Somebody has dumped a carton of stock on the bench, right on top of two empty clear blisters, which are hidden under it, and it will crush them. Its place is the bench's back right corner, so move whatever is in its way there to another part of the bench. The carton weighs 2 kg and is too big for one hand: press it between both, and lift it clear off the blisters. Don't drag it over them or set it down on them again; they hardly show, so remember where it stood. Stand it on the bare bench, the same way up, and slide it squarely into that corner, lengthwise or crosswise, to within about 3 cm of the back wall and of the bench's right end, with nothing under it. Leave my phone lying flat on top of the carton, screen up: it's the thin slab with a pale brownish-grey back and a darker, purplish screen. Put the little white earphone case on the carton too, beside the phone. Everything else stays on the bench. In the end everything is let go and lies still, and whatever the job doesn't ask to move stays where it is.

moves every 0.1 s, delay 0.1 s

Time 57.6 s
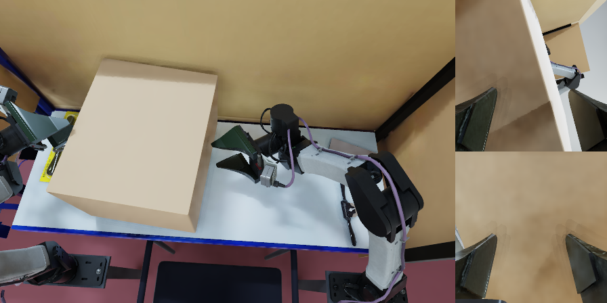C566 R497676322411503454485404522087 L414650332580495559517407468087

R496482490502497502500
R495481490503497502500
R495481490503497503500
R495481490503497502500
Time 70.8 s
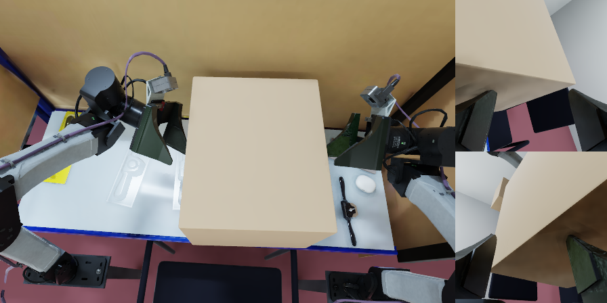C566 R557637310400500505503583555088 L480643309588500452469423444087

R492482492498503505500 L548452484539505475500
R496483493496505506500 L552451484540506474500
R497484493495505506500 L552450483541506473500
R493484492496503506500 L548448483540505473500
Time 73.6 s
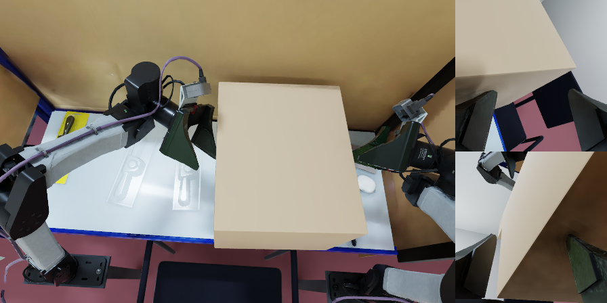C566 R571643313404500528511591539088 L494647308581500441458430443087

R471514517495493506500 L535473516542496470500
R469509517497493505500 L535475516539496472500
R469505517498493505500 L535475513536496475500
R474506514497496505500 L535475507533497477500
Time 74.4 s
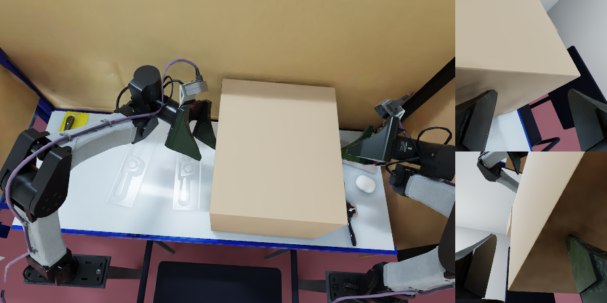C566 R571654320403500525508594532087 L493658319584500446460432438086

R502522499492508505500 L514487502514494492500
R502521499493505504500 L512487502513494492500
R505517500494504502500 L507487501512492493500
R507514501496504502500 L504486501510491494500
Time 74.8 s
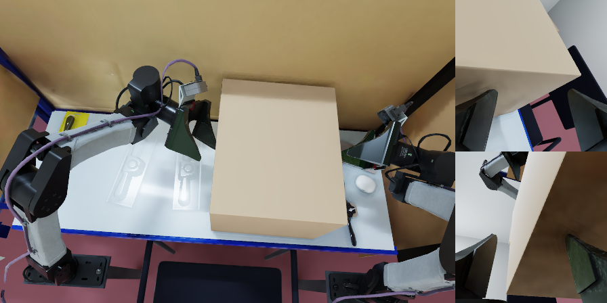C566 R572656320405497531507595530086 L493659319585500447460434437086

R509513502496505501500 L501485501508491495500
R510511503498506501500 L499485501506492496500
R511508504499506501500 L496484502505493497500
R513506506499507501500 L494484502504494498500
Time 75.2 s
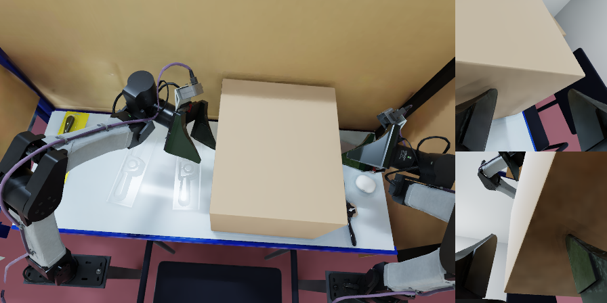C566 R573657319405498532507596529087 L493659318587500451462437432086

R513505506499507501500 L492484500503495498500
R512504506499507501500 L491484500502495499500
R510504505499506502500 L493486501502495499500
R508505505498505502500 L495486503503496499500
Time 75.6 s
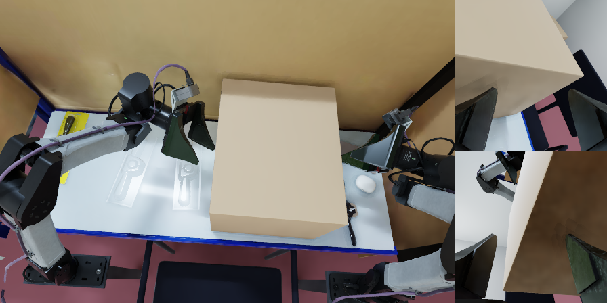C566 R575657319406498534509595530087 L491658317588500453464437432086

R506506505497505502500 L497487502503497499500
R506506505497505502500 L497488502502497499500
R506506505497505502500 L497487502502497499500
R506506505497505502500 L497487502502497498500
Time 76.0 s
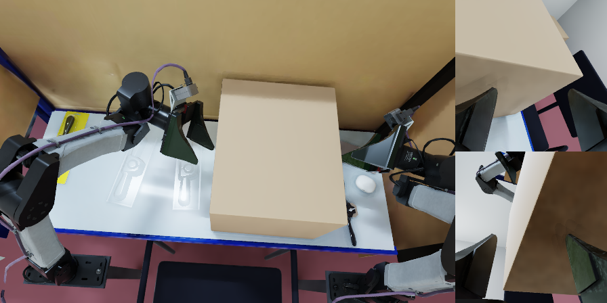C566 R575657319406498535509595530087 L491658317589500454464437431086

R506507505497505502500 L497487502503497498500
R506507506496505503500 L498487503503497498500
R506507506496505503500 L498487503503497498500
R506507506496505503500 L498487503503497498500
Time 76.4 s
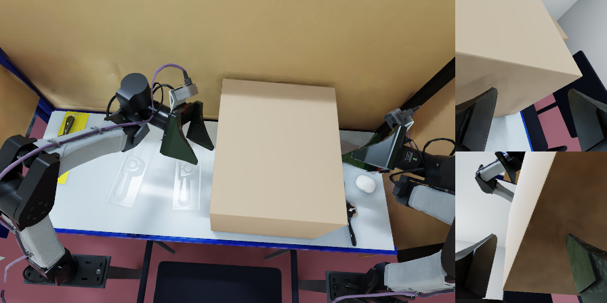C566 R575657319406498535509595531087 L491658317589500454464436432086

R506507506496505503500 L498487503503497498500
R506507506496505503500 L498488503503497498500
R506507506497505503500 L498488503503497498500
R506507506497505503500 L498488503503497498500
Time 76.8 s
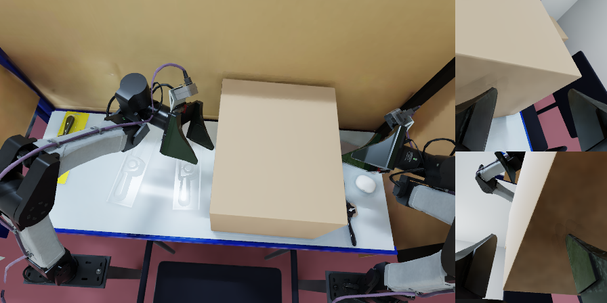C566 R575657319406498535509595531087 L491658317589500454464436432086

R506507506497505503500 L498489503503497499500
R506507506497505503500 L498489503503497499500
R506507506497505502500 L498489503503497499500
R506506506497504502500 L498487503503497498500
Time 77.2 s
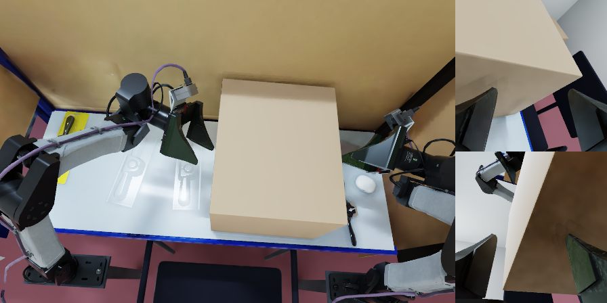C566 R575657318406498535509595530087 L491658317589500454465436432086

R504504507498504502500 L498486503503497498500
R503504506498503502500 L498486503504497498500
R503504506498503502500 L498487503504497498500
R503504506498503502500 L498487503503498498500
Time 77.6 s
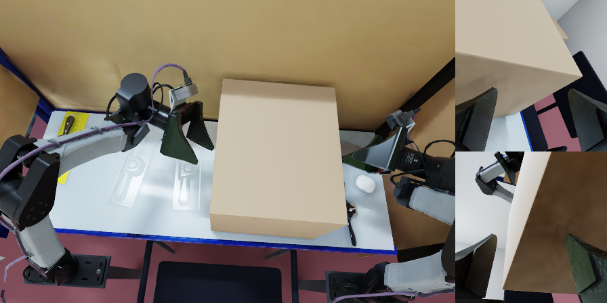C566 R576657318407498536509595530087 L491658317589500454465436431086

R503504506498503502500 L498487503503498499500
R503504506498503502500 L498487503503498499500
R502503506498503502500 L498487503503498499500
R501501505499503502500 L498485503503498498500
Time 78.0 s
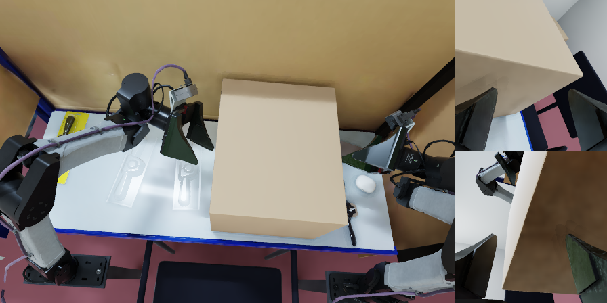C566 R576658319407498537509595529087 L491659317589500454465436432086

R501500503 L498484503504498498500
R501500503 L498484503504498498500
R501500502 L498484503504498498500
R500500502 L498484503504498498500
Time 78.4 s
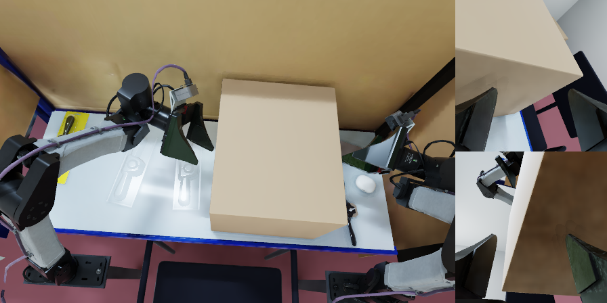C566 R577658320407497538509596528087 L491659317589500454465435432086

R502500504501502500500 L497481504503496498500
R503500507503503499500 L497477504502494498500
R507501512507507497500 L495469505499489500500
R511501517510510495500 L493461506498486500500
R513502519514512491500 L493457506495482501500
R514504520516513488500 L495460506491481502500
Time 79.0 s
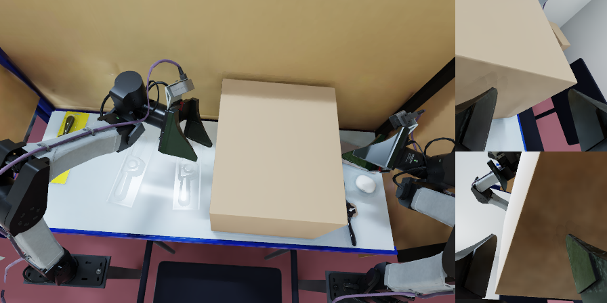C566 R579660322410497543513594532087 L490653318592500461470435430086

R513509520515512485500 L499468506487480503500
R513512521515511483500 L502472508486479503500
R511516519514509480500 L506476508485479503500
R510518516514507477500 L510476506485479502500
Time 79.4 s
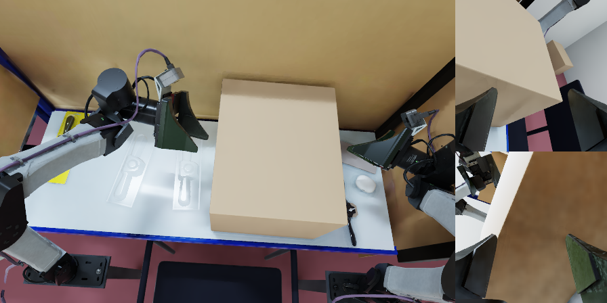C566 R583663327416503554529586541087 L490644319597499478484428433086

R509520514513504475500 L514478505485479501500
R507520511513501473500 L518480503486480500500
R504520509511497472500 L520481504486479500500
R502521506510494471500 L521481505487479499500
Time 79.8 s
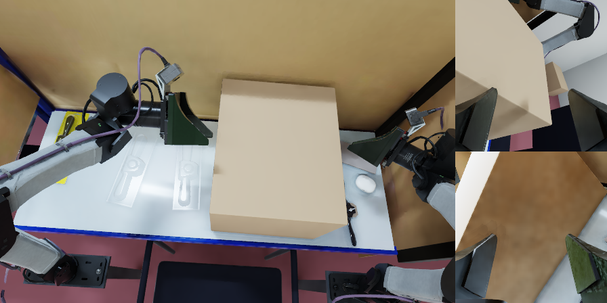C566 R587671333423516561552572546087 L495640320600500495497419442086

R498521504507490472500 L521481505487478498500
R496524502505487473500 L520481505487478497500
R496525501503485474500 L519481506488478497500
R497522499502484474500 L517480506488477496500
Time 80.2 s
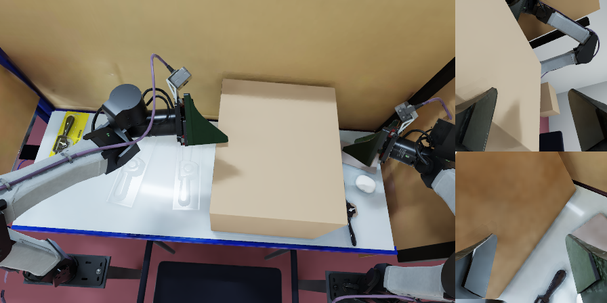C566 R589677336427534559567553553087 L503639319599501512507412454086

R498518498502483475500 L515479506489477495500
R499516498501482476500 L513477506489477494500
R501515498500481477500 L510475506490477493500
R501514497499480478500 L508475507490477493500
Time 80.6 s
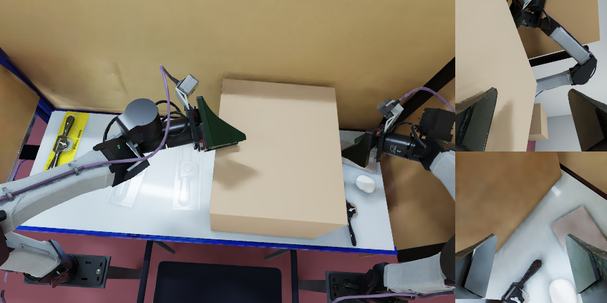C566 R590684338431553550571534562087 L511638318596504529513406468086

R504513497499479478500 L507473507490477492500
R505512496499479479500 L506471508491477491500
R509512497499479479500 L507471507491478491500
R511512498498478480500 L507469507491478491500
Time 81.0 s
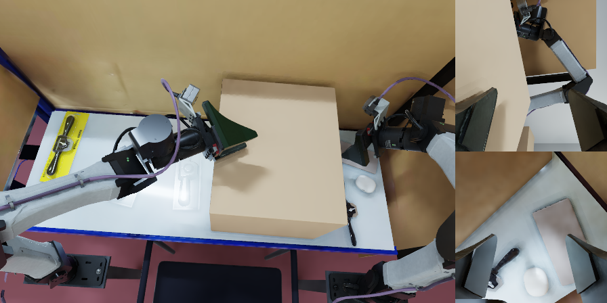C566 R594690340439569539566518572087 L516638318589506546516403482086

R514512499497478480500 L508468508491478490500
R516512500497478480500 L508468510491478489500
R517512498497477480500 L509473510491478490500
R517511498496478482500 L509481510492479491500
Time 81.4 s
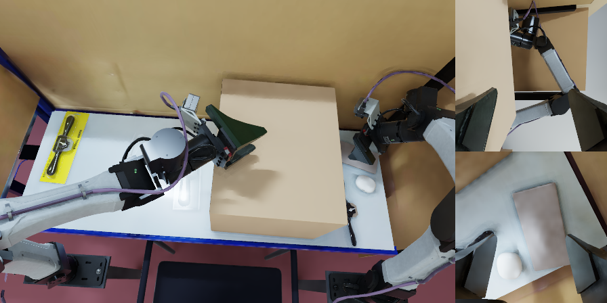C566 R601695342450582528556506583087 L520634317580507560513401494086

R510506497496482487500 L505486509494484493500
R507506496496484490500 L503486508495486494500
R503506494496486493500 L502483508497487494500
R501507496496487495500 L503480506498488494500
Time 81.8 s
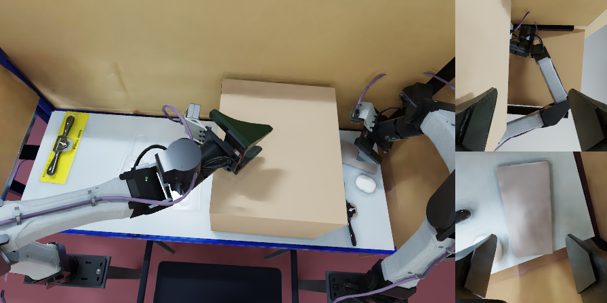C566 R608699343460589520545500589087 L522635318571510570510401504086

R497504496497490497500 L503482504499492494500
R494503496497492499500 L502483504499493495500
R492502496498494501500 L501484505499493495500
R491504496497495502500 L503483503500494495500
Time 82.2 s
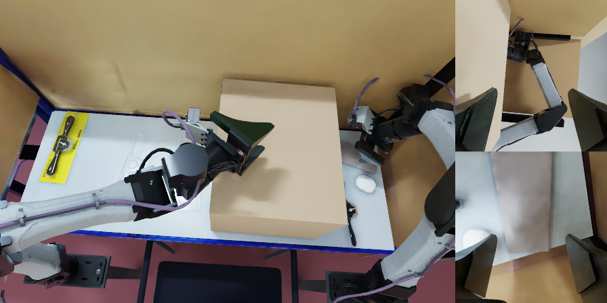C566 R610702343464592517539499592087 L523634318567510574508401507086

R490507496497495502500 L504483501500495495500
R490506496497495502500 L503483502500496496500
R490506496498496502500 L502483502500496496500
R489506496498496502500 L502482502500496496500
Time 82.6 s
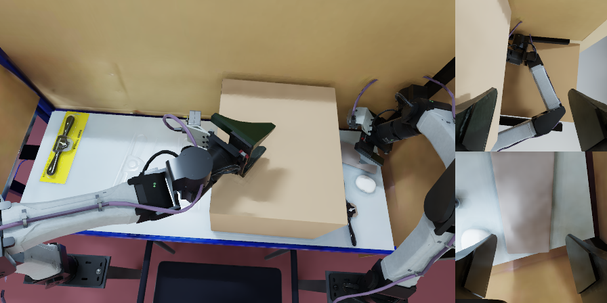C566 R610703343464592515538499592087 L523634318564511576506401509086

R489506496498496503500 L502483502501496496500
R489505496498496503500 L503484501501497496500
R489504497498496503500 L502484502501497497500
R489504496498496503500 L502484502501498497500
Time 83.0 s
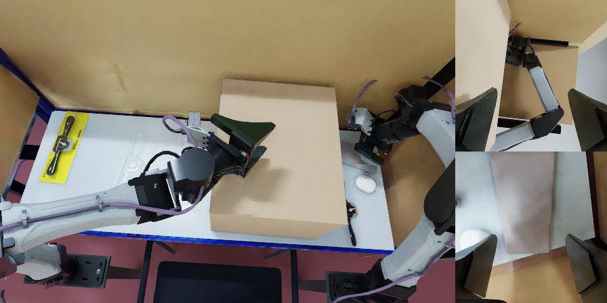C566 R610704343464592516538499592087 L523634318563511577506401509086

R489504496498496503500 L502483502502498497500
R489503496498496503500 L502483502502498497500
R489504496498496503500 L502483502502498496500
R489504496498496503500 L502483502502498496500
R489504496498496503500 L502483501502499496500
R489504496498496503500 L502483501502499496500
R489504496498496503500 L502483501502499496500
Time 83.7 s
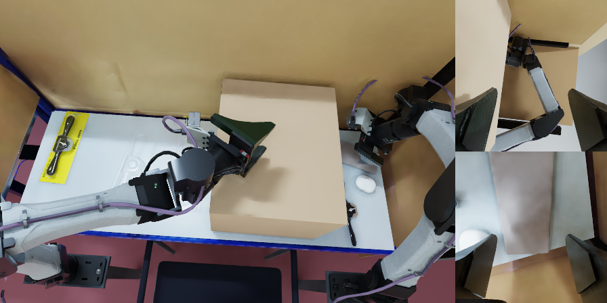C566 R610704343465592516538499592087 L523634318563511577506401510086

R489503496498496503500 L502483501502499496500
R490501496498497503500 L502483501502499496500
R493500496499499503500 L502484501501499496500
R494499496499499503500 L502487501501499497500
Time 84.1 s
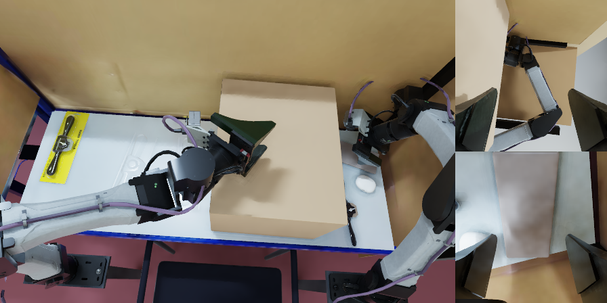C566 R609705343464592514535499594087 L524632318562510577504401509086

R494499497499500503500 L501493500
R495497499 L501498501
R495497499
R495497499
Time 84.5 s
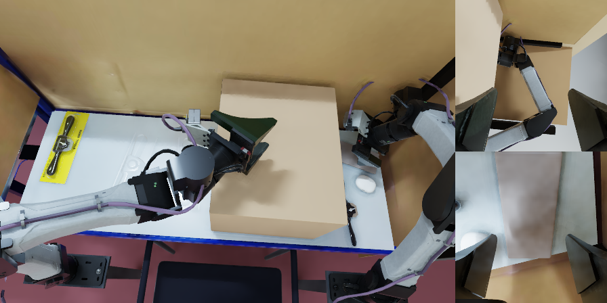C566 R609706343464592513535500594087 L524630318562508578503400508086

R495497499 L500498500
R495497499 L500497500
R495497499 L500498500
R496497499 L500498500
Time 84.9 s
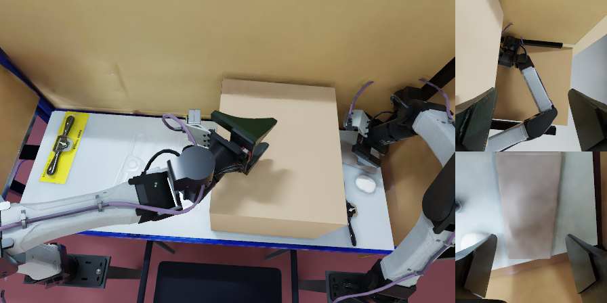C566 R608705343463592514535500594087 L524630318562509578503400509086

R497498498 L500498500
R498498498 L500498500
R499498498 L500498500
R499498498 L500498500
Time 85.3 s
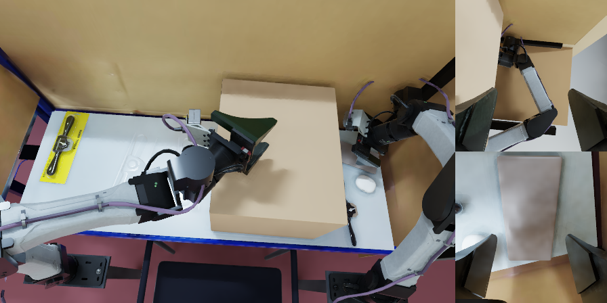C566 R608705343462591514535501594087 L524630318562508578503400509086

R499498498 L500498500
R499498498
R499498498
R499498498
R499498498
R501501498
R502504499
R504506499
R505509499
R506511499
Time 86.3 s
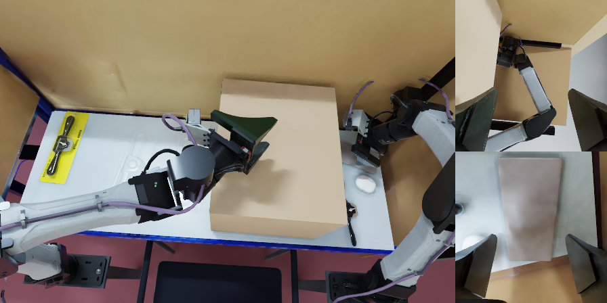C566 R608705343462591514535501594087 L524630318562508578502400508086

R507513501
R508514503
R507515504
R507516504
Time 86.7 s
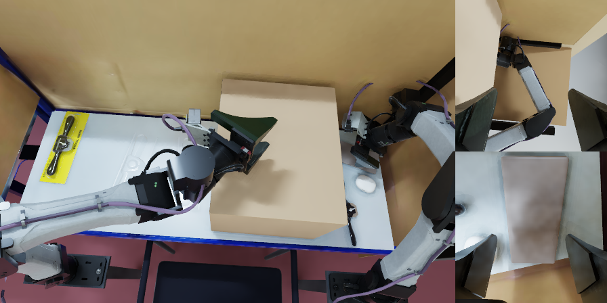C566 R607707341461591512535503594087 L524630318562508578502400508086

R507516505
R508516506
R508516507
R508516508
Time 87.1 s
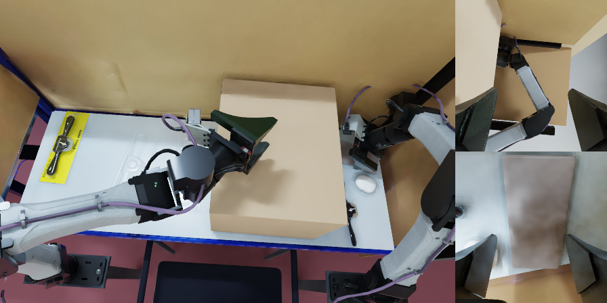C566 R607710341461591511535504594087 L524630318562508578502400508086

R508516508
R508516507
R508516507
R508516506
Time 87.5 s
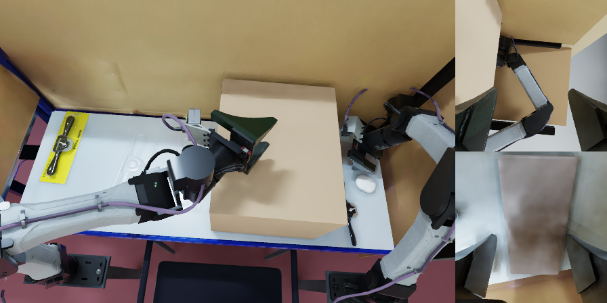C566 R607713341461591511535503594087 L524630318562508578502400508086

R507517506
R507515505
R500500500500500500500
R500500500
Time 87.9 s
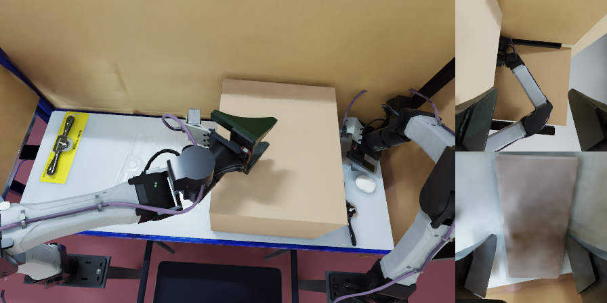C566 R607714341461591511534503594087 L524630318562508578502400508086

R501499501
R503499501
R503499501
R503499501501501500464
R503499501501501500464
R503499501501500500476
R503499501501500500475
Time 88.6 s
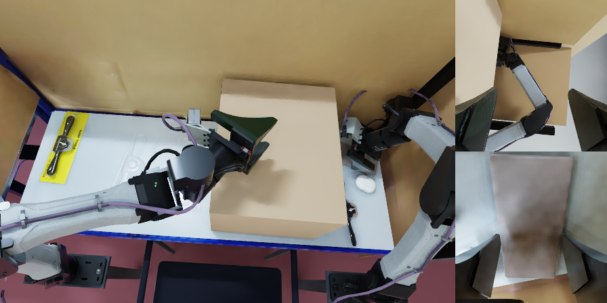C566 R607714341461591511535503594076 L524630318562508578502400508086

R503499501501500500475
R503493501
R503488501
R502476501501502500490
R501465500501504500490
R499459500501511500490
R497454503503518499490
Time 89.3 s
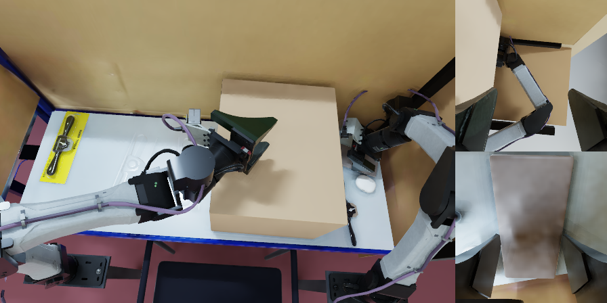C566 R607713339460591508535507593076 L524630318562508578502400508086

R494454505504524499490
R492459503504527499490
R491467500503530500490
R493473500502531501490
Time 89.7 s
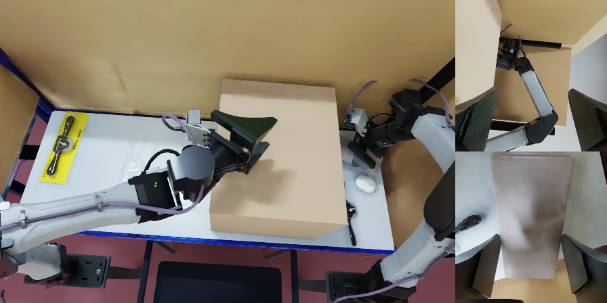C566 R604703338462591516553507585076 L524630318562508578502400508086

R495473504504532501490
R496471509506532501490
R495469511507532502490
R495468512507532503490
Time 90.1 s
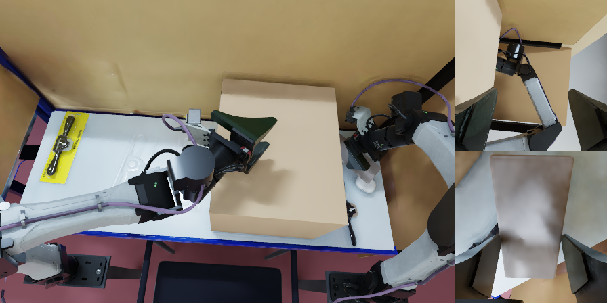C566 R600699334464591521573514567076 L524630318562508578502400508086

R495467513507532504490
R495467513506532505490
R495464513506532507490
R496462513505531508490
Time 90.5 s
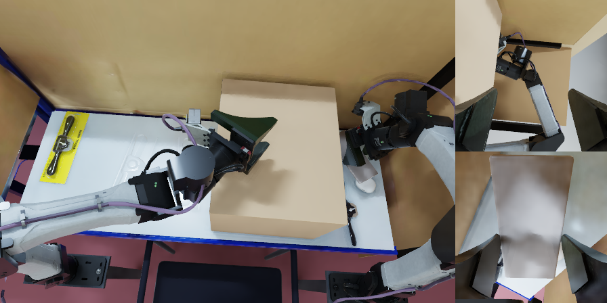C566 R596693333466589529588519544076 L524630318562508578502400508086

R496457512504529510490
R496453512502528512490
R495443510500525515490
R493433508500522519490
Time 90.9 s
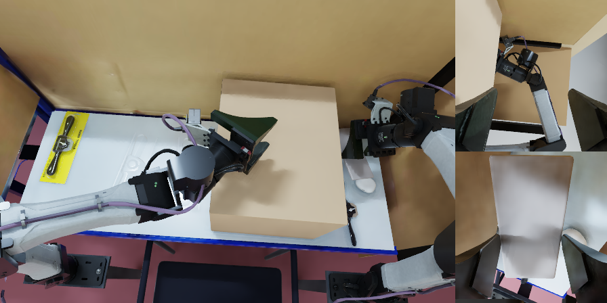C566 R594686333466588534594529519076 L524630318562508578502400508086

R490426502500518523490
R487425494499515525490
R480424487499512527490
R474423484500510529490
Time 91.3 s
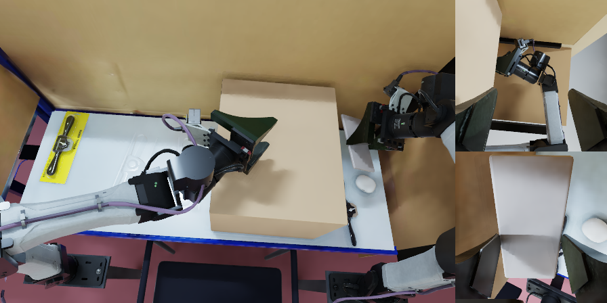C566 R591671334456582536588547502076 L524630318562508578502400508086

R467424482501509530490
R463424483502509531490
R459433486503509528490
R456441490504509526490
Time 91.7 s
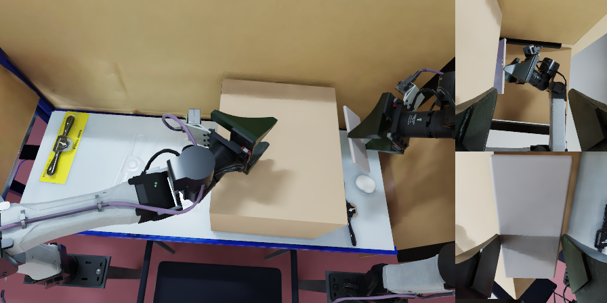C566 R582655329439570538573568492076 L524630318562508578502400508086

R455452493505508523490
R452463500506508521490
R453468507508510520490
R459470513510510518490
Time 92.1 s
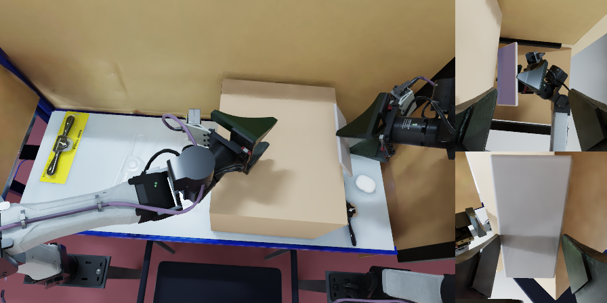C566 R569647323431559541558580484076 L524630318562508578502400508086

R459468514512512519490
R452471513511511521490
R463472515511512518490
R466468514510514520490
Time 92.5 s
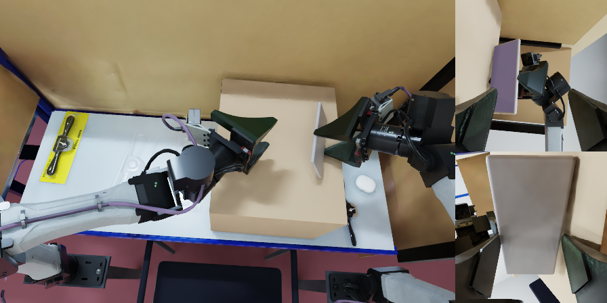C566 R555646322426547547545588483076 L524630318562508578502400508086

R465466513510516524490
R465462506511515527490
R467457501510514530490
R481458506509512525490
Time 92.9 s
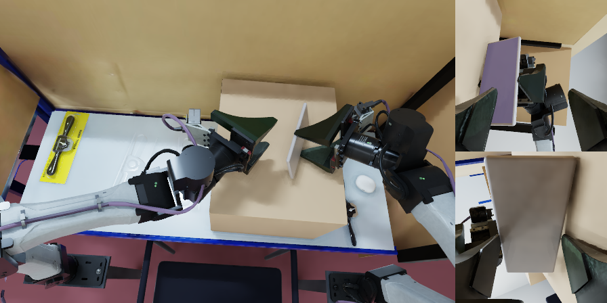C566 R543645321423534555528594482076 L524630318562508578502400508086

R486455505509510522490
R490453503510507519490
R489452499511505518490
R493453499512505516490
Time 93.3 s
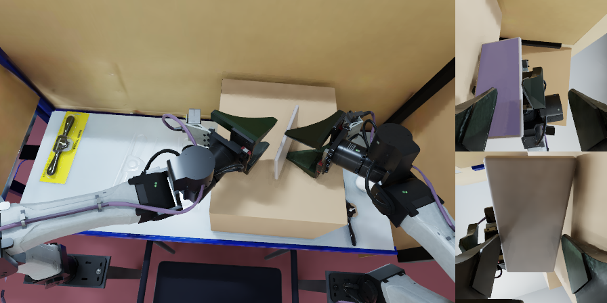C566 R536643319422525557514597478076 L524630318562508578502400508086

R493451497513503515490
R491449495514502514490
R492449495515502513490
R495449497516502512490
